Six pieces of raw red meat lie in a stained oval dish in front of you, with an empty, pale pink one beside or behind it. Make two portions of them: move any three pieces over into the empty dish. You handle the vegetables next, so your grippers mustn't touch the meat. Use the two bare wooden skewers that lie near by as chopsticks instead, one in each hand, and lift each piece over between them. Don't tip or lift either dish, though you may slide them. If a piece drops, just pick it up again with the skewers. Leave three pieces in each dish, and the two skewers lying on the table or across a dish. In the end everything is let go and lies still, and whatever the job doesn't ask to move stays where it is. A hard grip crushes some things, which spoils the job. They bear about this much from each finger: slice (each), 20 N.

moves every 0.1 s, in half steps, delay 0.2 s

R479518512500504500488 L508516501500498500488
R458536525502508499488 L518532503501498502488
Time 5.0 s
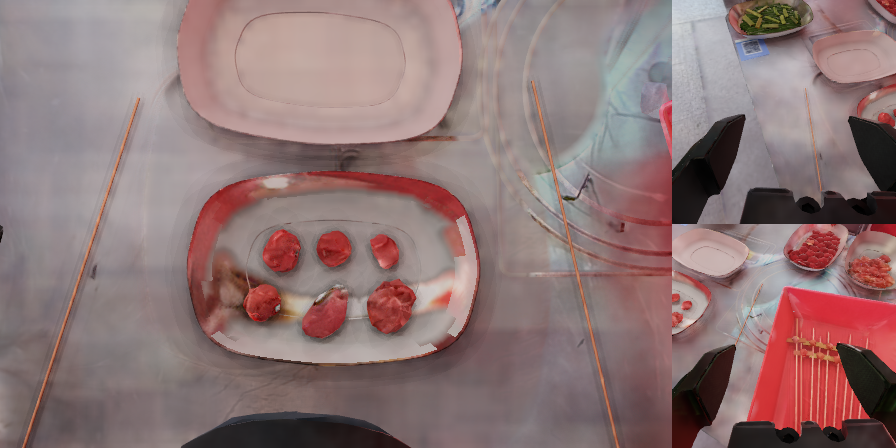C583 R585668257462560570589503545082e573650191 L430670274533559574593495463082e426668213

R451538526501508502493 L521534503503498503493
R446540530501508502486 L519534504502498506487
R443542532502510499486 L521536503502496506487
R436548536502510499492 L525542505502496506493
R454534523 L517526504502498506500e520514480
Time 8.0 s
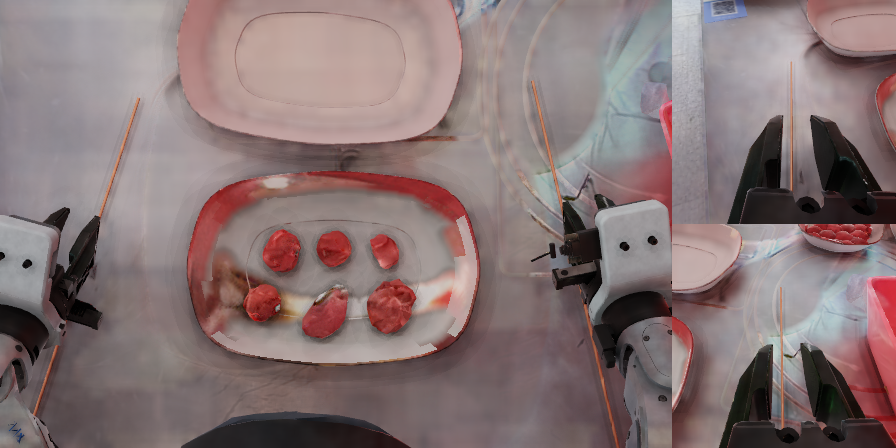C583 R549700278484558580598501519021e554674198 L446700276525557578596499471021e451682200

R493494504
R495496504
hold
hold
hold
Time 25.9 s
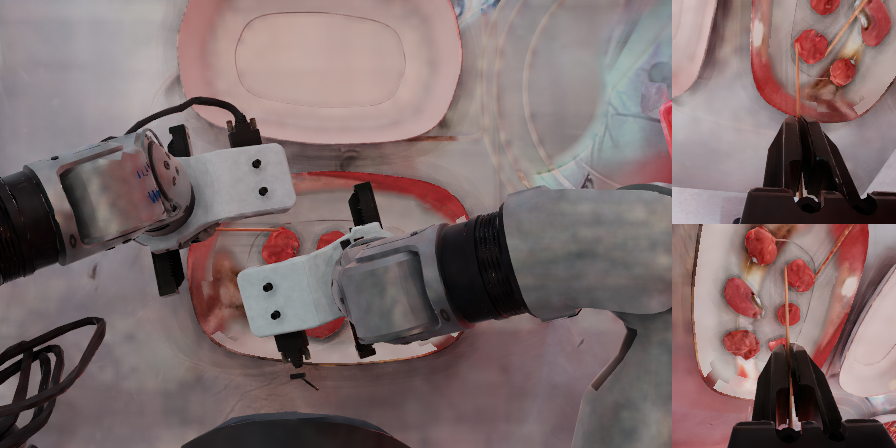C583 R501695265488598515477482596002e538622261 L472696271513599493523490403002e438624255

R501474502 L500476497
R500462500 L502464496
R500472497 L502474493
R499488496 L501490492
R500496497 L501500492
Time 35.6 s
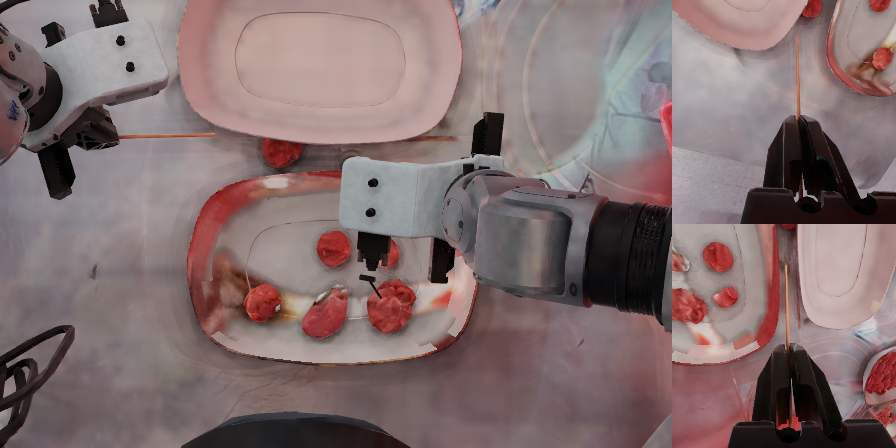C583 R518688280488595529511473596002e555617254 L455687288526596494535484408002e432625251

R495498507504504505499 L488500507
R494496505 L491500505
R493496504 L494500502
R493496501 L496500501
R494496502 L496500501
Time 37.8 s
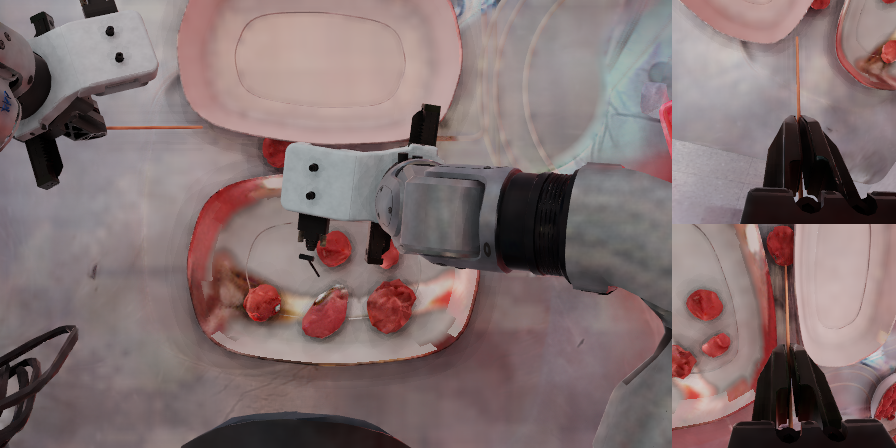C583 R507697284486594531514471595002e545625260 L453687290525597494535485407002e433626251

R477496498
R483496501
R487494503
R487494503
R487494503
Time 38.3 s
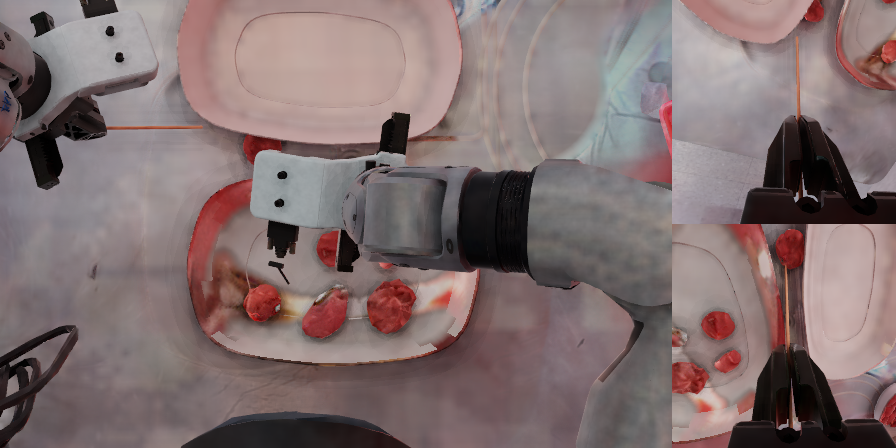C583 R502698282486594530515472595002e540627261 L453687290525597494535485407002e433626251

R488494505
R490492506
R487492506
R491492505
R495490507
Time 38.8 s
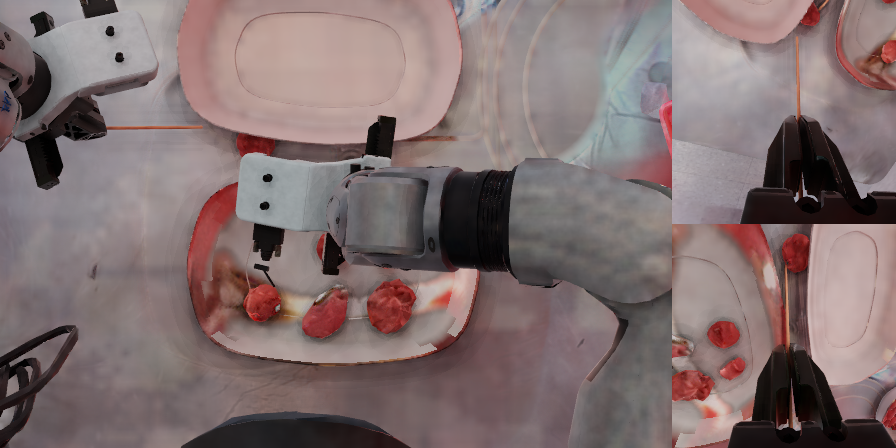C583 R499698282486594530515472595002e538627262 L453687290525597494535485407002e433626251

R499490508
R499490508
R499490508
R499490508
R500494506
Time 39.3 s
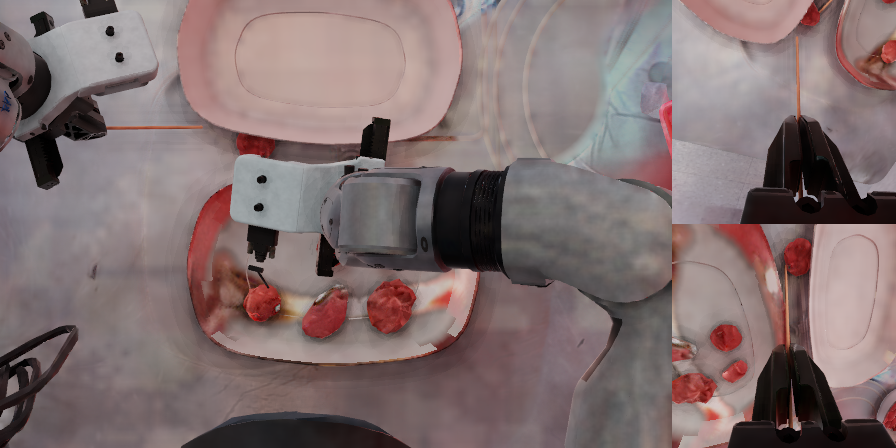C583 R498698282486594530515472595002e537627262 L453687290525597494535485407002e433626251

R500496503
hold
hold
hold
hold
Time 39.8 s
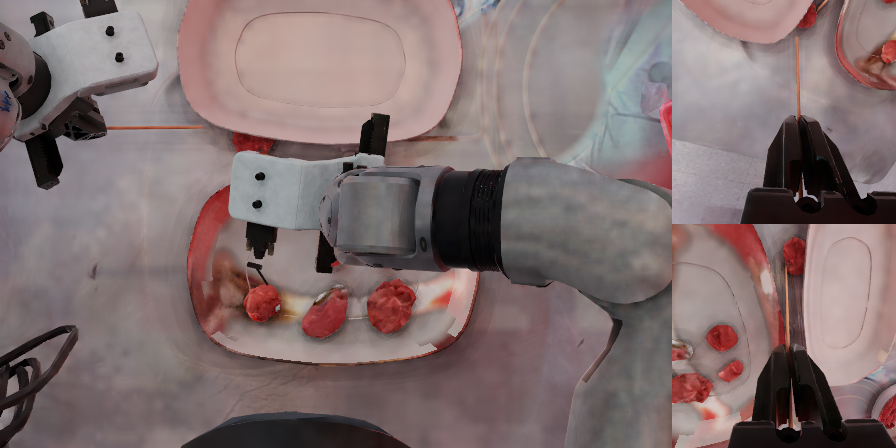C583 R498697282486594531515471594002e537627262 L453687290525597494535485407002e433626251

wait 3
R513500497504502499499
R525500492507506499499
R528500490506512498499
R523506483503516497499
R514510491502518496499
R504510499499516496499
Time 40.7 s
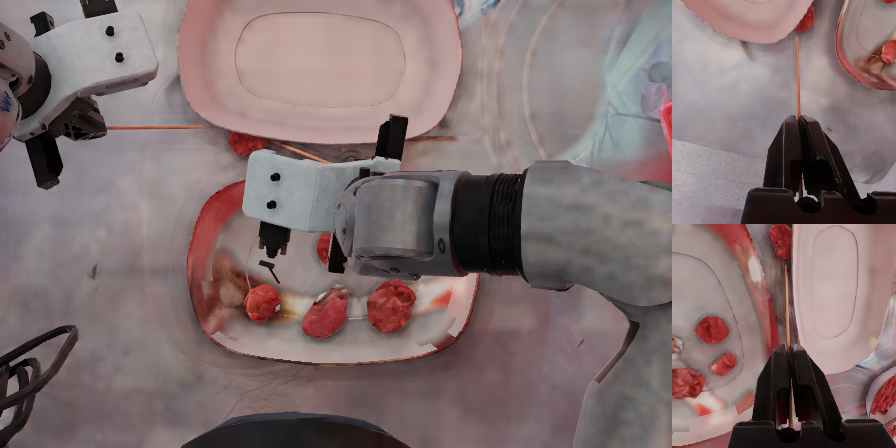C583 R501696283488592537518466592002e539626262 L453687290525597494535485407002e433626251

R495510504497510497499e493526504
R495508507497506500499e495528504
R487506503
R481504503
R479508497
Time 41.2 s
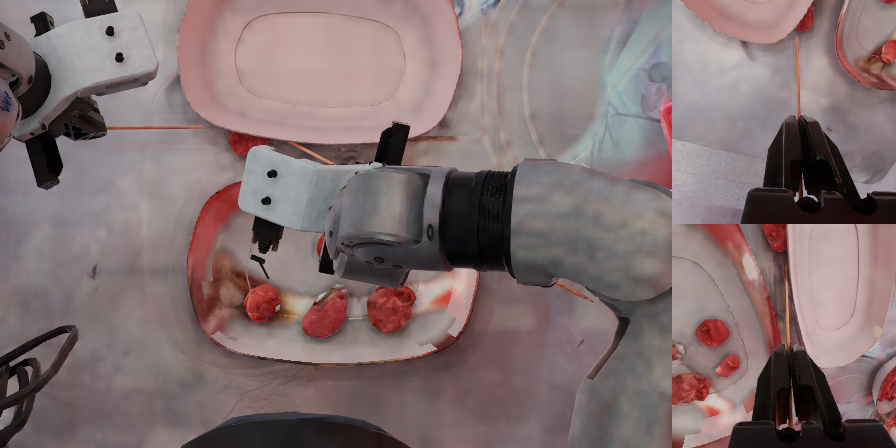C583 R502696283493592538526465590002e538629262 L453687290525597494535485407002e433626251

R479506497496500501499
R478504495
R475504495494498502499e486524502
R482502497e493526501
R484500500
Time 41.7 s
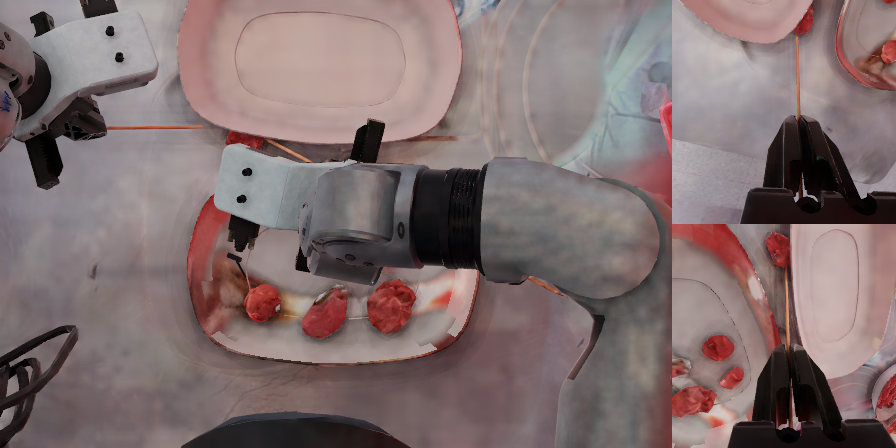C583 R497697283492592538525465590002e534630262 L453687290525597494535485407002e433626251

R489502499
R486506496496500501499
R492506496
R489504496e496518498
R486504496e494520500
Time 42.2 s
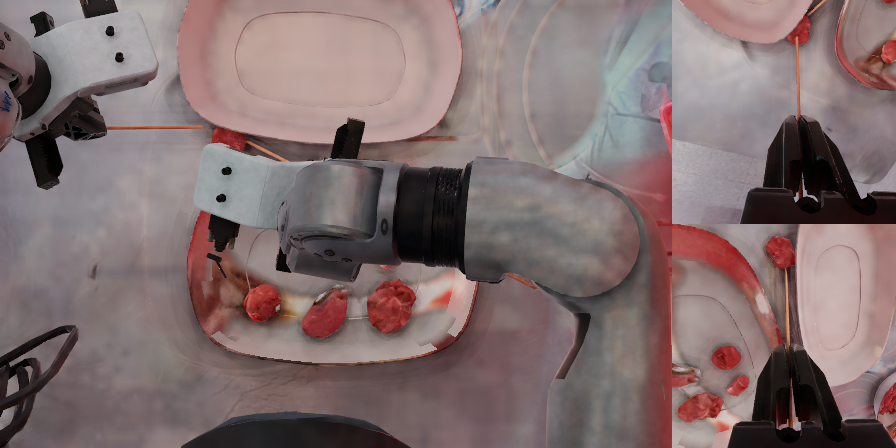C583 R493696283491593536525467591002e532633262 L453687290525597494535485407002e433626251

R490504498
R500504500
R502508496
R502508496
R502508496
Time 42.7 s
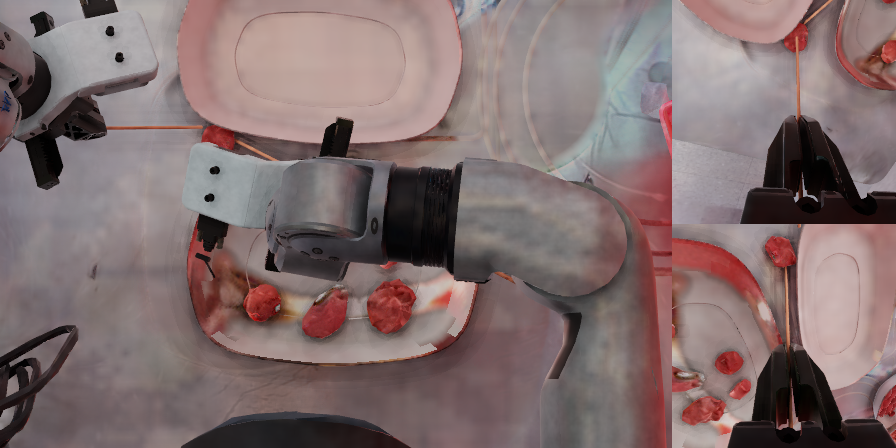C583 R491696283491593536525467591002e531635262 L453687290525597494535485407002e433626251

R500506497
R500504497
R500502497
hold
hold
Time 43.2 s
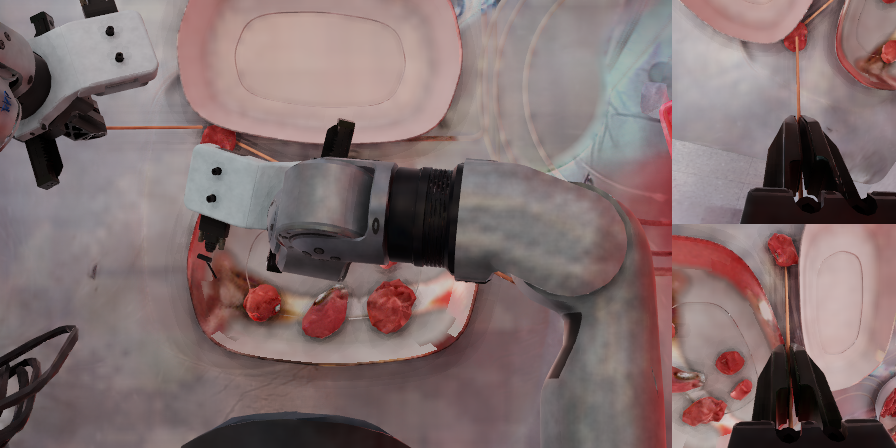C583 R492697283491593536525468591002e531636262 L453687290525597494535485407002e433626251

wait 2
R507500499 L497500500
R513500500503502500499 L493500501
R511500504504502499499 L490500503
R504500505 L485502504
R497498505 L485502504
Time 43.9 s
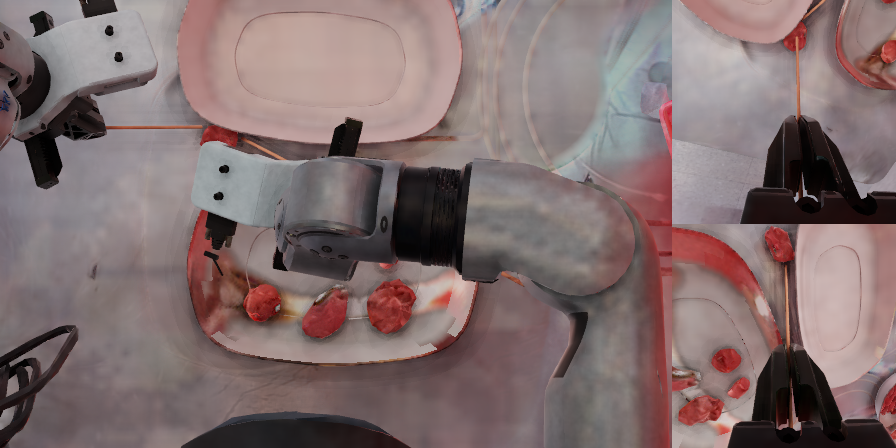C583 R493697283492593537526466591002e532636262 L452687290525597494534485407002e433626251

R493500504 L486504502
R485498504 L484504500
R480496504 L486504499
R477496504500498500499 L484504500
R474494503 L486504502
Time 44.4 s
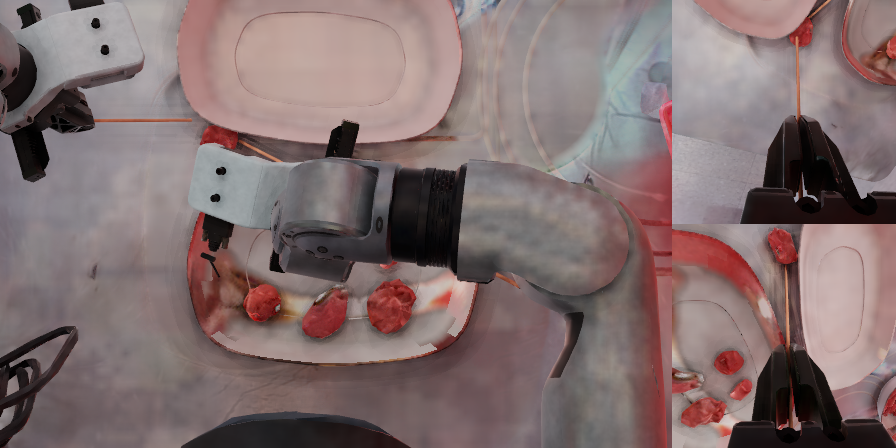C583 R492697283491593536526467591002e531636262 L450686291525597494534486407002e433626251

R475492505501498502499 L484504500
R474492503500498503499 L486504502
R482492507 L489506499
R487492506 L492506499
R501474502 L497506497
